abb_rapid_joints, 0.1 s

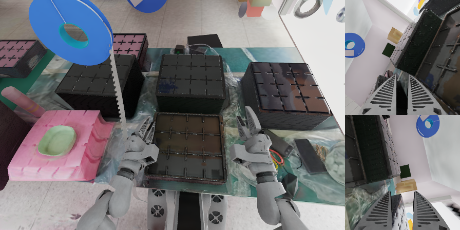R joints -105 -45 -27 -124 -43 -34 -14, 560 -209 233, 99 8 -9, 10 -22 97, 58. L joints 109 47 24 -130 24 34 14, 531 184 191, 96 -13 -25, -28 -45 -85, 28. Camera 212 29 780, 52 8 -85, 8 -100 -5
T_ROB_R: MoveAbsJ [-105.3,-44.6,-26.6,-123.8,-42.6,-33.5,-14.2], vmax, fine, tool0;
T_ROB_R: g_MoveTo 58.3;
T_ROB_L: MoveAbsJ [109.4,47.0,23.8,-130.1,24.0,34.2,13.9], vmax, fine, tool0;
T_ROB_L: g_MoveTo 28.2;

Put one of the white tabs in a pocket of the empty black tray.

T_ROB_R: MoveAbsJ [-121.0,-45.9,-12.1,-135.7,-29.5,-32.0,-15.9], vmax, fine, tool0;
T_ROB_R: g_MoveTo 59.9;
T_ROB_L: MoveAbsJ [126.7,46.6,9.2,-137.9,9.1,29.5,14.2], vmax, fine, tool0;
T_ROB_L: g_MoveTo 30.0;
